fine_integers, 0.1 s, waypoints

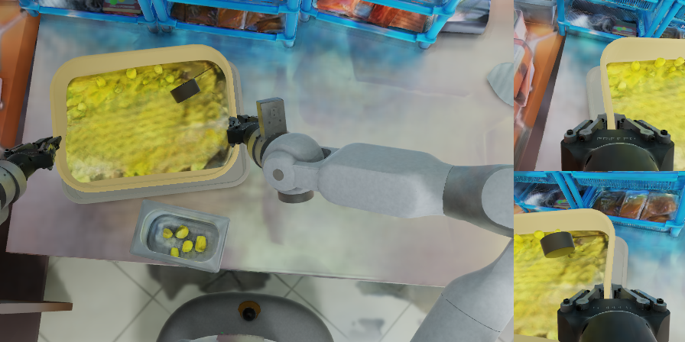R 504 48 145, 47 36 -81, 32 -92 -23, 13. L 438 397 140, 60 -14 -79, 3 -98 20, 13. Camera 154 -21 1353, 20 1 -98, 7 -100 0
50391,4801,14477,-26947,-3639,-7721,1268,43778,39675,13986,28049,1426,9275,1268

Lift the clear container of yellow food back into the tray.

50426,4759,14472,-26997,-3540,-7785,0,43597,39404,13852,27990,1303,9096,0
